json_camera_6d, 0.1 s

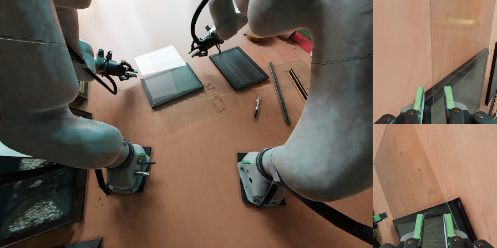R 36 -474 775, -73 15 67, 67 37 65, 28. L -342 -338 770, 74 -8 67, 50 -59 -63, 28. Camera 600, -3 -41 -91
{"right": {"position": [0.036, -0.474, 0.775], "rotation": [0.151, -0.918, 0.367, 0.668, 0.368, 0.647], "gripper": 0.028}, "left": {"position": [-0.342, -0.338, 0.770], "rotation": [-0.445, -0.803, 0.396, 0.501, -0.589, -0.633], "gripper": 0.028}}

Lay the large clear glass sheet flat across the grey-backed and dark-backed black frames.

{"right": {"position": [0.015, -0.493, 0.805], "rotation": [0.151, -0.908, 0.392, 0.614, 0.397, 0.682], "gripper": 0.028}, "left": {"position": [-0.341, -0.340, 0.782], "rotation": [-0.443, -0.810, 0.385, 0.485, -0.578, -0.656], "gripper": 0.028}}
